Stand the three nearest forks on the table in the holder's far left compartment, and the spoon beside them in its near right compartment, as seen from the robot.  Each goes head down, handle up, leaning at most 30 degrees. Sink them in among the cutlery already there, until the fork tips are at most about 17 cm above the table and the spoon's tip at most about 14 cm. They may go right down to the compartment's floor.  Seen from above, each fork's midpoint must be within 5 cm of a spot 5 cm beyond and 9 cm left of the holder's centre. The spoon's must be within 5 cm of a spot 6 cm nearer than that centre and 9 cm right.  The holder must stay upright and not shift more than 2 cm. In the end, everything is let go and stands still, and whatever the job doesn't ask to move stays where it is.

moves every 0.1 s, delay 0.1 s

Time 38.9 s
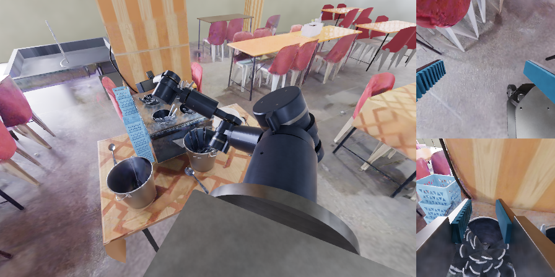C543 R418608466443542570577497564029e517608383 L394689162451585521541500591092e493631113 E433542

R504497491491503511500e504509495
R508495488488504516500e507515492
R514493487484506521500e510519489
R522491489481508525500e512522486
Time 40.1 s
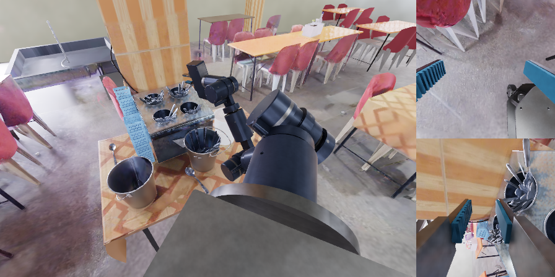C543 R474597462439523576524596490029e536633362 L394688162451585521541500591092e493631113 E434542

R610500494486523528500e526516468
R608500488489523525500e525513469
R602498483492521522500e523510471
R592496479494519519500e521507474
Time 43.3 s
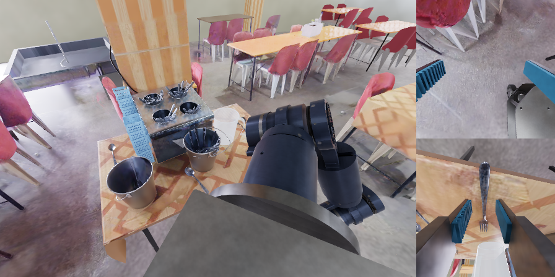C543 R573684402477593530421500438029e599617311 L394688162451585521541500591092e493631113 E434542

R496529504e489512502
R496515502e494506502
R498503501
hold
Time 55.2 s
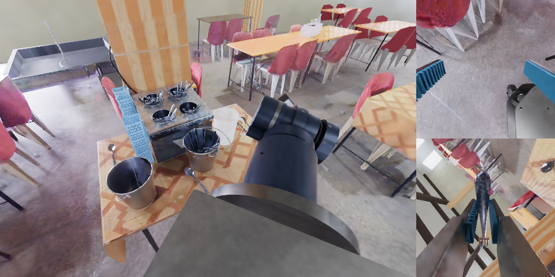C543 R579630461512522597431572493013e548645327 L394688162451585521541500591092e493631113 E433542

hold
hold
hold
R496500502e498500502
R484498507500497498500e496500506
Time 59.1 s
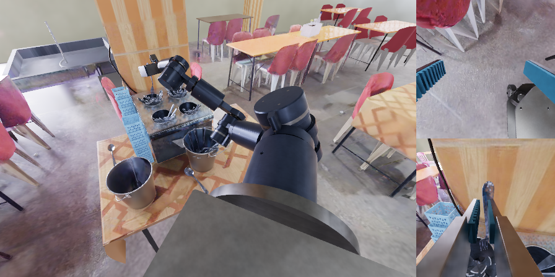C543 R422596471438536570575502566009e520605387 L394688162451585521541500591092e493631113 E433542

R498543502496500498500e501509494
R499508500
R500500500
hold
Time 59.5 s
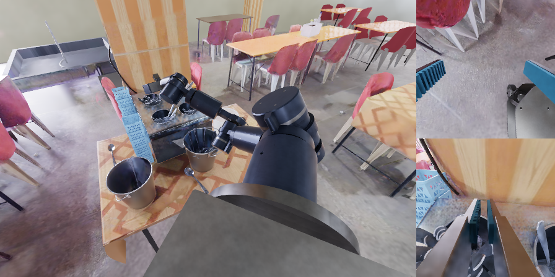C543 R421614473440543567575503566008e521609384 L394688162451585521541500591092e493631113 E433542

hold
hold
R502495497500500500520
R505491494500500500520
R505493495500500500506
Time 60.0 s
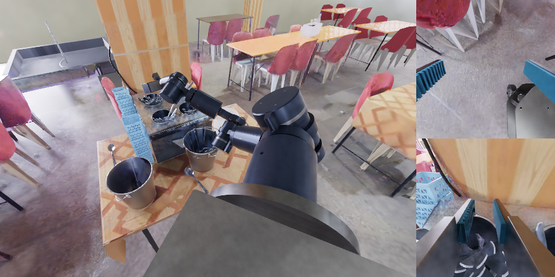C543 R421612472439542567575503566025e521609384 L394688162451585521541500591092e493631113 E433542

R505493495e509495506
R506491494e510494507
R505493496
R502497499
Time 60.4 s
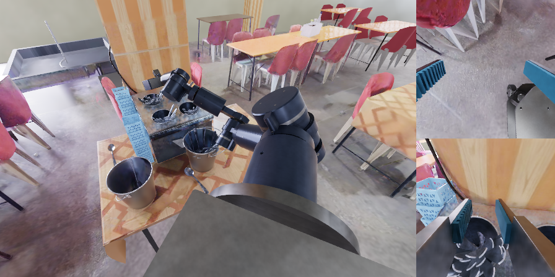C543 R423608470439542567575504566029e524607386 L394688162451585521541500591092e493631113 E433542

hold
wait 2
R500499499499500501500e500501500
R502496497496502505500e501504498
R504492496493504511500e502509495
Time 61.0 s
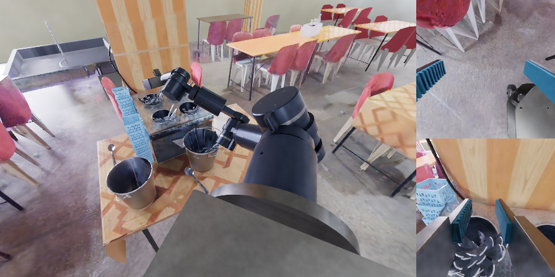C543 R424607469439542567576506565029e525608386 L394688162451585521541500591092e493631113 E433542

R508489495490506517500e504514492
R515486496486508521500e505517489
R523485499484510525500e505520487
R533486503482512528500e507523484
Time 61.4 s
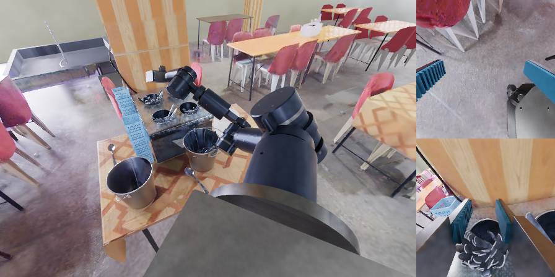C543 R429601468435535567576538553029e526613382 L394688162451585521541500591092e493631113 E433542

R544488507480514530500e508524481
R557491512479517532500e510525479
R570497515479519533500e511526476
R583504516479521533500e512525474
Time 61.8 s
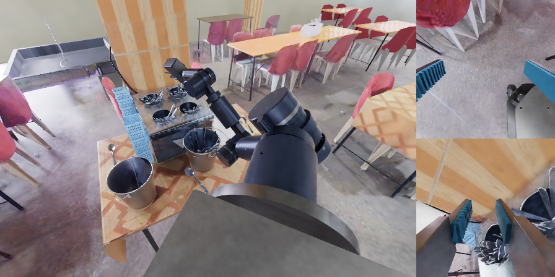C543 R450595472437525573554582519029e530624374 L394688162451585521541500591092e493631113 E433542

R594510515479523533500e513524472
R601516512481524531500e513522471
R606521507483525530500e514520470
R608524500486526528500e514518470
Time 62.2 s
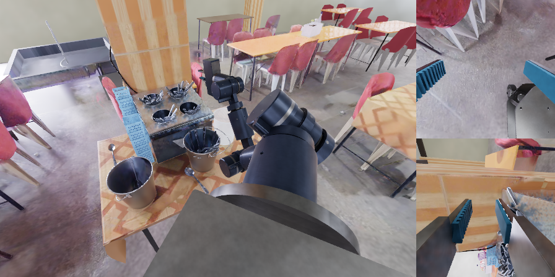C543 R491600477454521586507598480029e535633363 L394688162451585521541500591092e493631113 E433542

R605525493488525525500e513516471
R597524488490523521500e512512475
R585521484493520517500e510510478
R570517483495516514500e508507481
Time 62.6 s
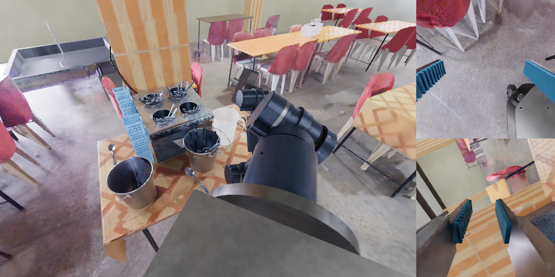C543 R534609474479523595463588470029e540639351 L394688162451585521541500591092e493631113 E433542

R551512486496512510500e506505487
R529507491498507505500e504503492
R510503497500503501500e501501496
R502501499
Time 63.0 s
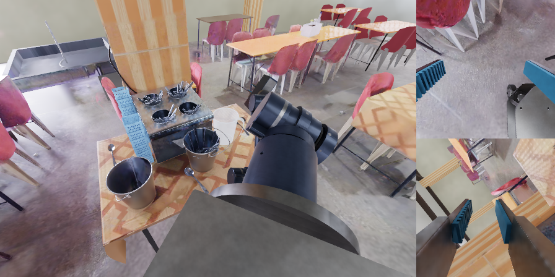C543 R552614469490526596448581473029e542641346 L394688162451585521541500591092e493631113 E433542

hold
hold
hold
R499504500498499501500e504500501
R498515500495498503500e514500498
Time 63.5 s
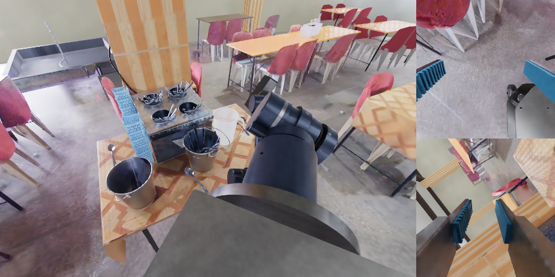C543 R553614468491526596448581473029e543642345 L394688162451585521541500591092e493631113 E433542

R497530499492497505500e527500492
R499545495487497508500e539498487
R504557489482497510500e549494486
R511567483478499510500e556489484
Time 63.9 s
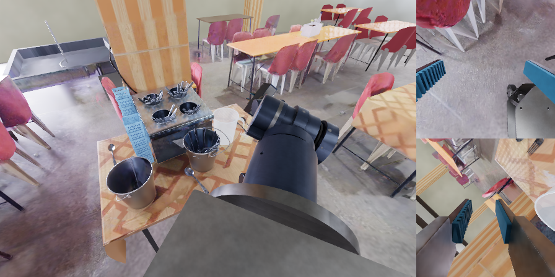C543 R552629467483539591441570459028e556640342 L394688162451585521541500591092e493631113 E433542

R522573475475503511500e561482482
R534574466473507512500e563475481
R544569458471511511500e561469482
R553561453471514510500e557463485
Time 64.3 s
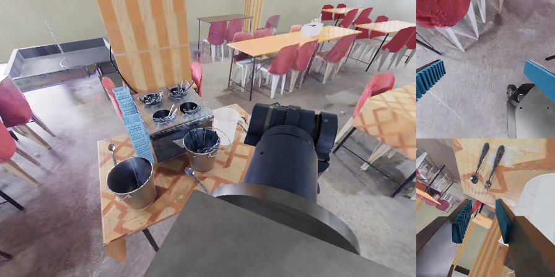C543 R562659455479566572427538444028e580632334 L394688162451585521541500591092e493631113 E434542

R559551451473518508500e552459486
R560538452476520506500e544459489
R556527456480519504500e536461491
R548517463484517503500e528466494
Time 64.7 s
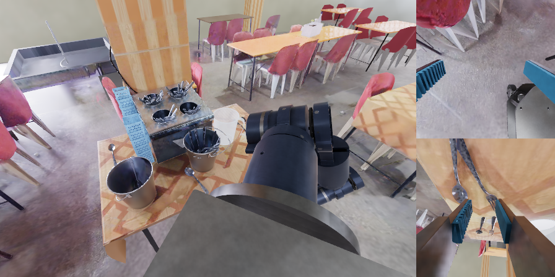C543 R586679434485587547410508458028e600617329 L394688162451585521541500591092e493631113 E434542

R537509472488513502500e519473496
R522504484494508501500e511484498
R508501495498503500500e504494499
hold
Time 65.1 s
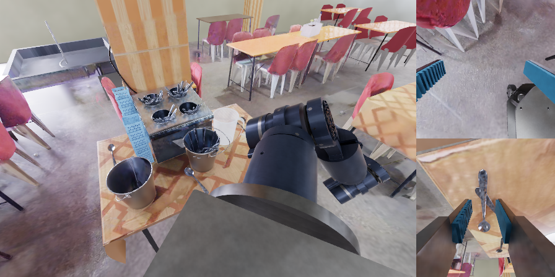C543 R599683425490592537404500473028e608607327 L394688162451585521541500591092e493631113 E434542

hold
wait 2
R500509502e497504502
R500526505500499500500e492511506
R498528506500498500500e491512508
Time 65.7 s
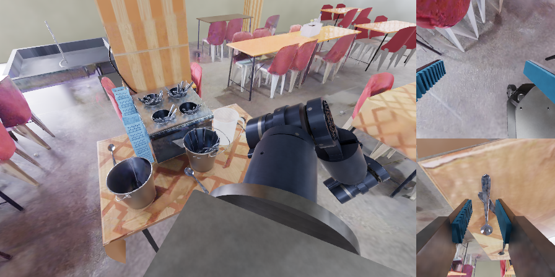C543 R600686424490593536404500473028e608607328 L394688162451585521541500591092e493631113 E434542

R498514503e496506504
R499503501
hold
hold
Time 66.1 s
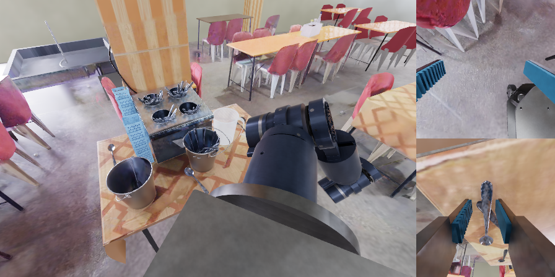C543 R600692425490593535404500472028e606610329 L394688162451585521541500591092e493631113 E434542

hold
R499501501e499501501
R498504502e498502502
R497505503e498503503
R498503502e499502502
hold
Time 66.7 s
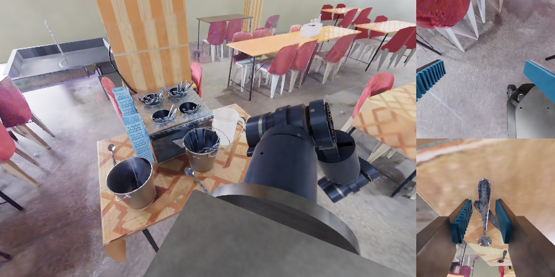C543 R599693426490593535404500472028e605610330 L394688162451585521541500591092e493631113 E434542

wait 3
R500500500500500500495
R500500500500500500495
R500501500500500500492
R500501500500500500493
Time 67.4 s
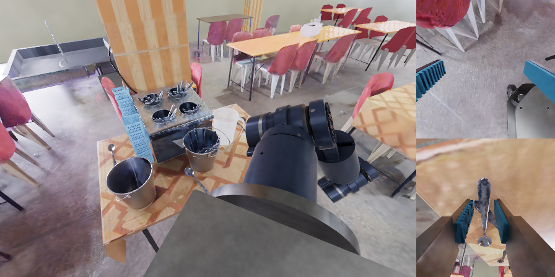C543 R599693426490593535404500472023e605610330 L394688162451585521541500591092e493631113 E434542

hold
hold
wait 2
R500500500500500500493
R500500500500500500493
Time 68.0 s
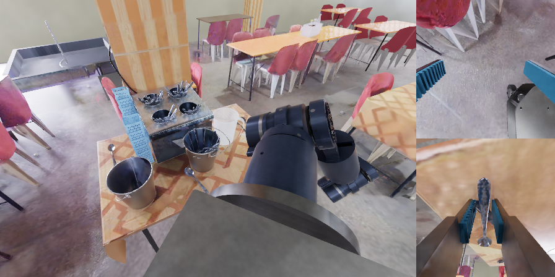C543 R599693426490593535404500472017e605610330 L394688162451585521541500591092e493631113 E434542

hold
hold
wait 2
R500500500500500500495
R500500500500500500495
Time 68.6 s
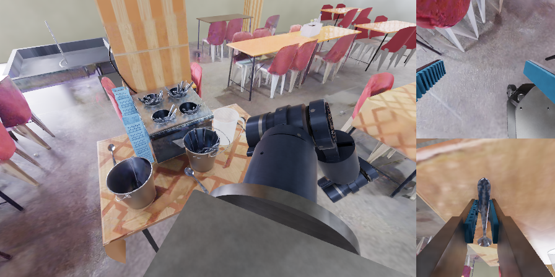C543 R599693426490593536404500472012e605610330 L394688162451585521541500591092e493631113 E434542

hold
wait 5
R501500497
R502500495
R502501495
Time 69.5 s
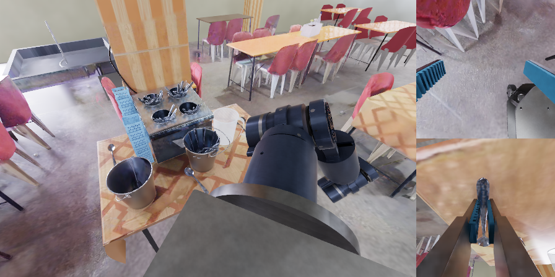C543 R599693426490593536404500472009e605610330 L394688162451585521541500591092e493631113 E434542

R501501496e505493497
R501500496e506492497
R502500496
R502500497
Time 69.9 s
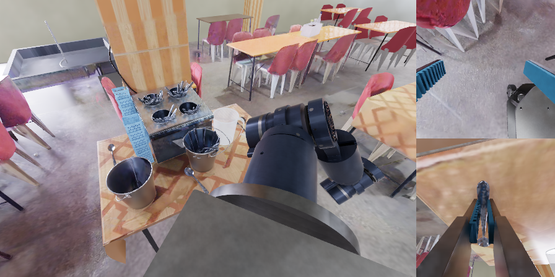C543 R599693425490593536404500472008e606609328 L394688162451585521541500591092e493631113 E434542

R501500498
R501500497
R500500497
R500501498
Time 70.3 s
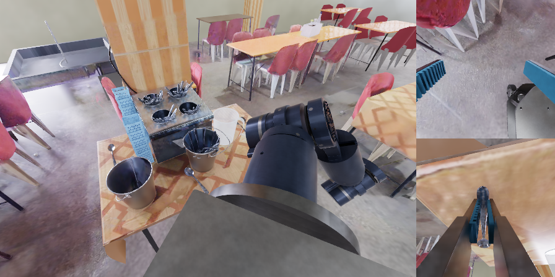C543 R599693423489593536404500472008e607608327 L394688162451585521541500591092e493631113 E434542

R501500498
R501500498e504494499
Re503495500
hold
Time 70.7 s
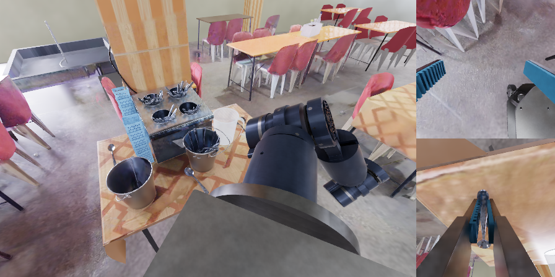C543 R599693422489593536404500472008e607607327 L394688162451585521541500591092e493631113 E434542

R500500500500500500520
R500500500500500500520
R500500500500500500506
hold
